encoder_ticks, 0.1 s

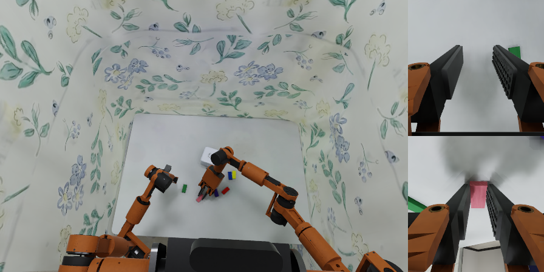R joints 146 -111 12 32 84 -75 -93, 352 82 20, -38 33 -86, -65 -76 0, 17. L joints -91 -94 126 -119 6 109 -15, 413 244 83, 23 -10 -97, -30 -95 2, 33. Camera 38 51 1327, 45 3 -89, 6 -100 0
3706,783,2185,2408,3002,1194,985,17,1007,974,3479,690,2115,3287,1875,33

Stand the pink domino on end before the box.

3707,783,2186,2407,3000,1193,987,10,1007,974,3479,690,2115,3287,1875,35
